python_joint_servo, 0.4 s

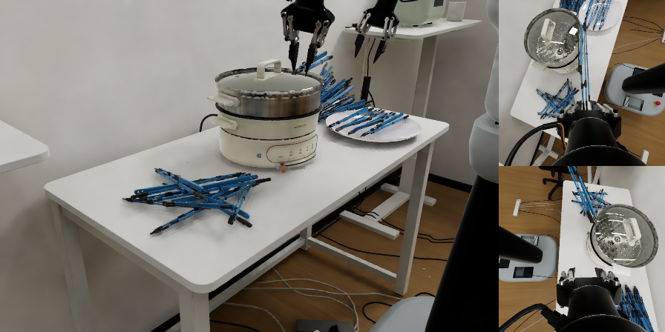R joints 80 49 -125 114 69 -20 -33, 426 -142 278, 13 32 -94, 99 -2 14, 55. L joints -109 -47 149 -128 -80 26 27, 359 247 312, 21 -17 -96, -93 -33 -14, 23. Camera -132 948 483, 61 -69 -40, -75 -66 0
right.servo_j([1.401, 0.861, -2.186, 1.985, 1.199, -0.351, -0.569])
right.gripper.move(0.055)
left.servo_j([-1.896, -0.817, 2.607, -2.239, -1.392, 0.447, 0.463])
left.gripper.move(0.023)

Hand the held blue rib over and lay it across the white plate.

right.servo_j([1.454, 0.909, -2.112, 1.999, 1.279, -0.414, -0.590])
left.servo_j([-1.748, -0.937, 2.415, -2.189, -1.459, 0.372, 0.454])
left.gripper.move(0.000)
